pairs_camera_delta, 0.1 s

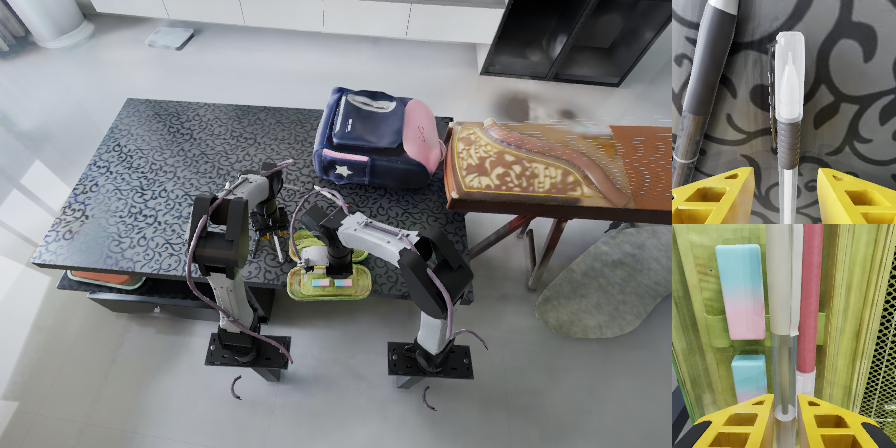R 7 126 950, 0 52 86, -1 -86 52, 10. L -186 28 1047, -1 53 85, 96 -24 16, 30. Camera 936, -1 -52 -86

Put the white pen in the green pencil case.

R: position x=+1 y=+7 z=+8 rotation rx=-0.9 ry=+0.6 rz=-0.2 grip=-10 | L: position x=+0 y=+6 z=+5 rotation rx=-0.4 ry=+0.0 rz=+0.1 grip=+1
